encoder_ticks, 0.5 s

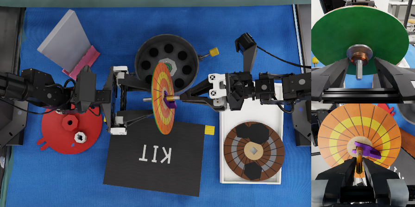R joints 0 -13 55 1 -25 88, 1 -61 209, 0 95 -31, 0 -31 -95, 9. L joints 0 8 52 0 -66 0, -2 9 188, 0 -100 0, -100 0 1, 41. Camera -141 -7 792, 21 2 -98, 1 -100 -2
2048,1903,2678,2064,1769,3045,9,2050,2142,2640,2043,1294,2051,41

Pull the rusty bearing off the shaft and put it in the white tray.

2048,1903,2678,2064,1770,3045,0,2053,2143,2634,2041,1296,2051,42
